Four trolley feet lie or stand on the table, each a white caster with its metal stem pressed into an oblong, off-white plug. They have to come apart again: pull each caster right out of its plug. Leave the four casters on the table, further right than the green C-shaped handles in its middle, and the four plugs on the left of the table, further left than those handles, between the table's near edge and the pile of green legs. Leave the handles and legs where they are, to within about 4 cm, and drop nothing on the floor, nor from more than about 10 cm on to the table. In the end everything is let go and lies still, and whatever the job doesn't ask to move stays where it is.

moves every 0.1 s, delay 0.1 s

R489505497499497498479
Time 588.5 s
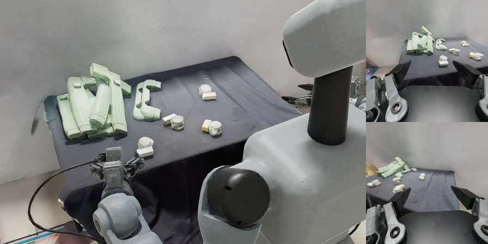C538 R594685525434526570573500569102e678696395 L453686449483526595598497519101e513699307

R479510494497495496479
R461518490495491493484e526481534
R448523486495488491500e532475551
R441528481494485489500
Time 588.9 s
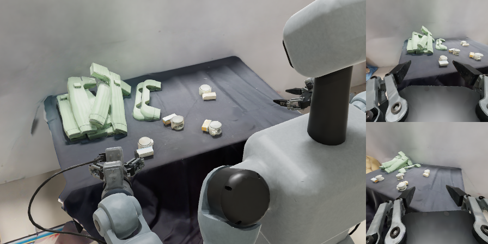C538 R583690523430534563567498575081e683692405 L453686449483526595598497519101e513699307

R441528482493485490500
R441527484493486490500e507477581
R442528485493486490500e505461592
R446529486494486489500
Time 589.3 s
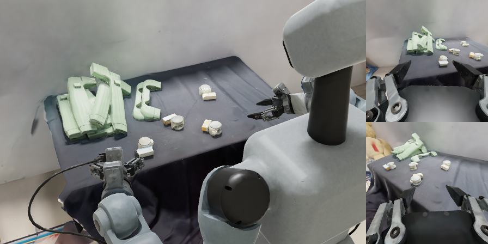C538 R559701516425550544550499587081e688684433 L453686449483526595598497519101e513699307

R448529489494487489500
R462522496496491492500e478475562
R476518505499495495500e482485540
R489510506500498498500
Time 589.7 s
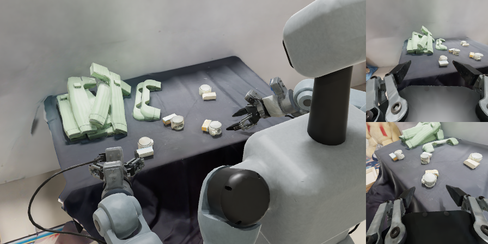C538 R541711512426561528536500593081e683672461 L453686449483526595598497519101e513699307

R497504503
hold
hold
hold
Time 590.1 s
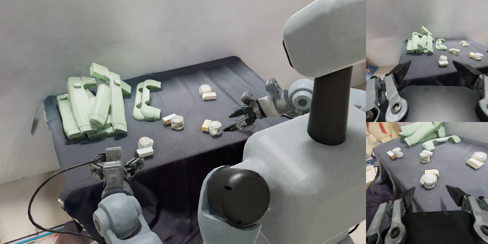C538 R540713513427562527535500594081e681672465 L453686449483526595598497519101e513699307

hold
R493505501500502500495
R487511502500504500495
R481517503500504500500
R480519506500503500500e482509514
R484515506e486501515
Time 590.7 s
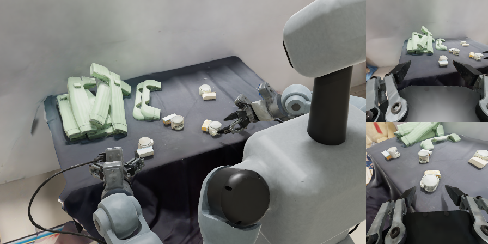C538 R534718514428562531539500592077e676677467 L453686449483526595598497519101e513699307

R489511506
R492507504
R495506503e496492510
R498503503e499489509
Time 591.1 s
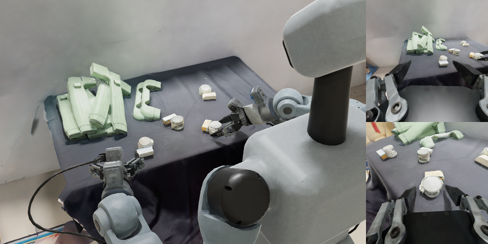C538 R529722515428562531540501592077e672678470 L453686449483526595598497519101e513699307

R501501503
hold
hold
hold
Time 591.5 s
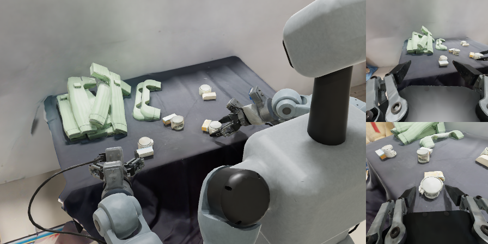C538 R529722516428562531540500592077e672676472 L453686449483526595598497519101e512699307

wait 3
R500500500500500500460 L504502507499504501480
R500500500500500500460 L508504513498509501480
R500500500500500500460 L514508524497516502485e445475495
R500500500500500500460e501484509 L517511531495520503500e428466499
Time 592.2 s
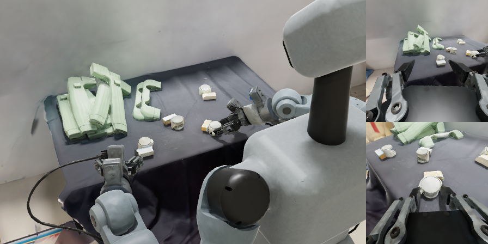C538 R529722516428562531540500592049e672675473 L456687453492527596600499509084e504697308

R500490500500499499460e503476513 L519517534493523504500
R501480500501497499460 L519515536494524504500
R487476494501486500490 L518515537494524504500
R476480488501476499490 L518515537494524504500e427452540
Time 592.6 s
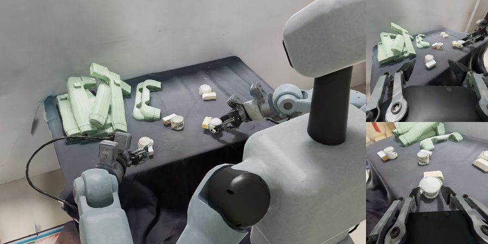C538 R528718515427563527535499594049e671669477 L465692467522535591597504476082e476684314

R468485491502472498490e473481530 L517515537494524504500e435455550
R464490490502471498490e463480534 L516516536494523504500
R462493490502471498490 L516514537494523504500
R462495490502472498490 L518511540495524504500
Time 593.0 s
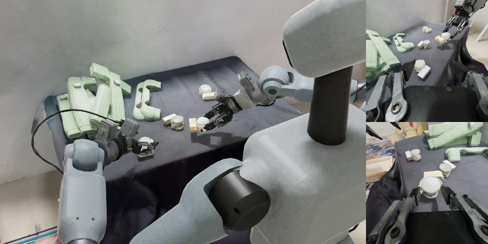C538 R515712508423564497494497600049e660663487 L475698480549544575582505443082e453673335

R462495490502472498490 L516509538495522503500
R463495490502473498490 L515509535496520503500
R471496495501479498490 L511509525497513502500
R479498499501485499490 L510508517499505501500
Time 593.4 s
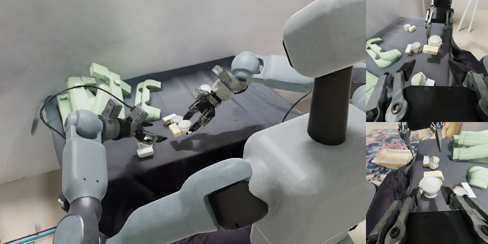C538 R500710501432566469455496589049e638659498 L483703493567551553560504420082e449679364

R491500504501493499490 L504506507e498496507
R498500504 L502502502e497495502
R501500503
hold
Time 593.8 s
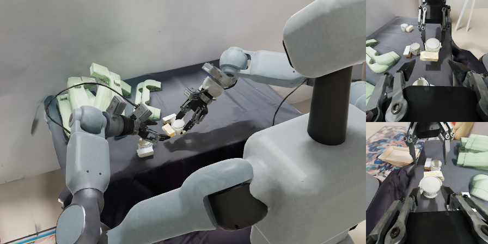C538 R496710502436567463447496584049e629657500 L485705496568552551558504419082e449678369

hold
hold
hold
hold
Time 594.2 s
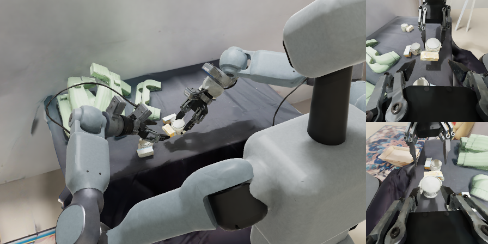C538 R496710502436568463446495584049e629657500 L485705496568552551558504419082e449679370

hold
L504504505500501498493
L508508510500501496493
L513511511499501496494
L513511510
L511508508e500499504
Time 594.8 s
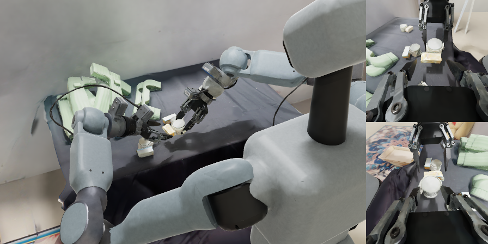C538 R496710502436568463446495584049e629657500 L488708499571550550557502418075e450680373

L508505505e498496502
L503502501
hold
hold
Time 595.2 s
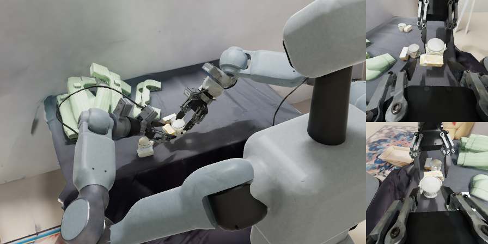C538 R496710502436568463446495584049e629657500 L490710501571550550557501418075e450680374

hold
hold
L501500500500500500460
L500500500500500500460
R501500500 L500500500500500500460
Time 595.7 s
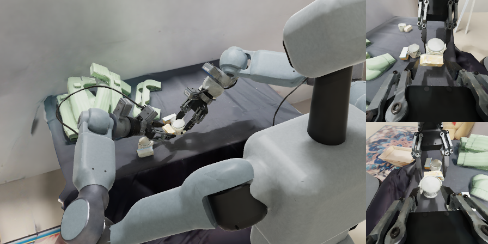C538 R496710502436568463446496584049e629657500 L490709501571550550557502418060e450680374

L501500499500500500460
R501500501 L500501499500500500460
R501500502 L499501499500500500460
R504500503 L497501498e496493497
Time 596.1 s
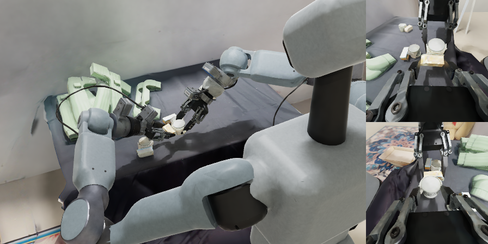C538 R496710502436567463446496584049e629657500 L490709501571550550557502418055e450680374

R506499504 L496501497e495492496
R508499507 L493502496
R509499510 L491503496
R521500522499504501490 L476495494498494501490
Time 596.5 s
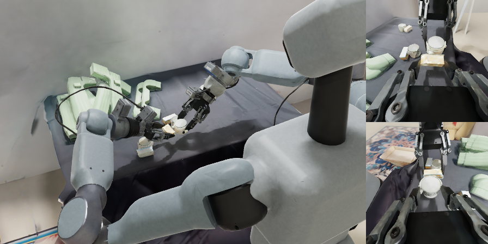C538 R499710503436567463446496584049e632656500 L489710500571550550557502418055e448677372

R531501532498506502490 L463486492497490502490
R541505543496507503490 L445488494497486503490
R542506547496507503490 L437494497497485503490
R545509552496508502490 L432506498496484503490
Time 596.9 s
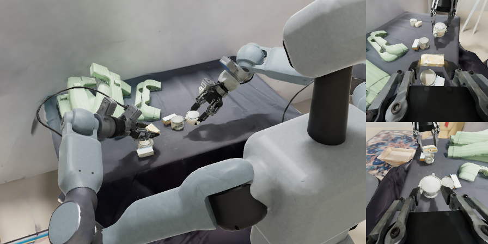C538 R511710517431564466453496588049e640656498 L473706497562554557568500427055e446673367

R544508552496508502490 L431513498496483503490
R536514543496507502490e509512494 L449527498496486503490
R529518535496506502490e504514495 L465536498497489502490
R515521516497504502490 L485535499498494500490
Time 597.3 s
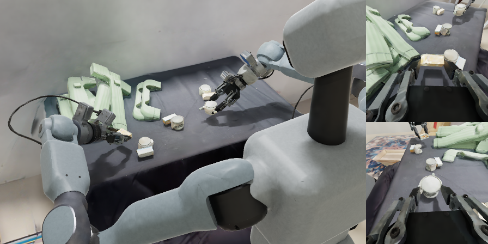C538 R528715537426560470462499593049e646659496 L448714497546559567583500443055e446672363

R504521505 L495527499498497500490
R498516497 L500517500
R499512498 L500512500
R500506499 L499508500
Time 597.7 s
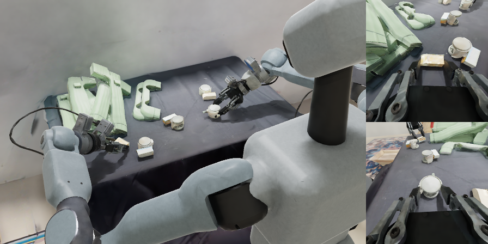C538 R530720539424559471464499593049e646662495 L447721497544560567584499445055e447674362

R499504498 L499505500
R498502498 L499502501
R499501497
R499501497
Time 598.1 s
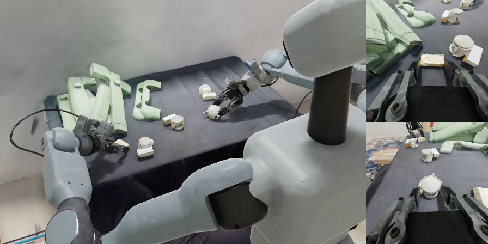C538 R530721539424559471464500593049e645662495 L447723497544560567584499446055e447674362

R499501498
R500501498
R500501498
hold
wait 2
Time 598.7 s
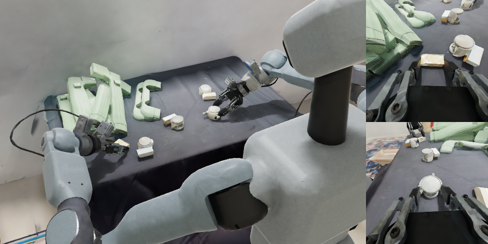C538 R529722538425559471464500593049e645662495 L447723497544560567584499446055e447674363

R500500500500500500532 L500500500500500500522
R500500500500500500532 L500500499500500500522
R501490500500501499528 L500494499500500500519
R502479501500502499510 L500487498500500500506
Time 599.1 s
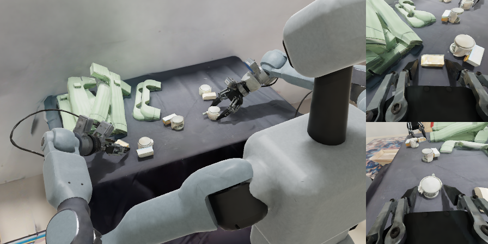C538 R530722538425559471464500593075e646662495 L447723497544560567584499446072e447674362

R492470495500510497500 L499472495503502497500
R482469488499519494500 L498460494505504493500
R467477468499520493500 L495454490507506490500
R456486457499520493500 L494452487509508487500
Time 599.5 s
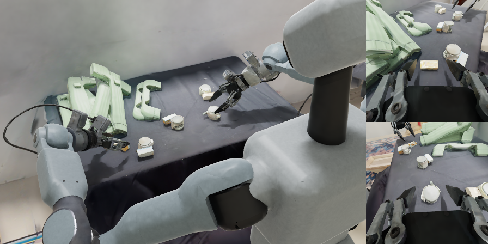C538 R526712537425564486485504599080e652658493 L448712495551554567581496442075e446672362

R452494450498519492500 L492456486509508487500
R452495451498519492500 L492460487508507488500
R454497456500520490500 L495470491506505491500
R455501456500521489500e444464523 L495479495505503494500
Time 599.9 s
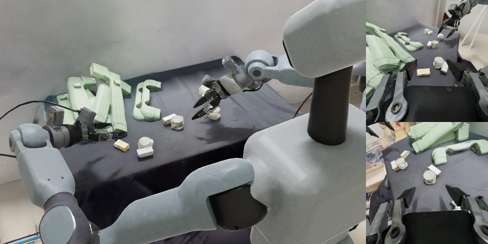C538 R508709522429571505515509598080e648652496 L446695489567537565572489432075e445670364

R452502452500522488500e428482519 L498489498503501497500
R450500451499523488500e413491514 L499495500e496490497
R448500450499525489500e400493506 L500497500e495487496
R448499451499525489500e392494496
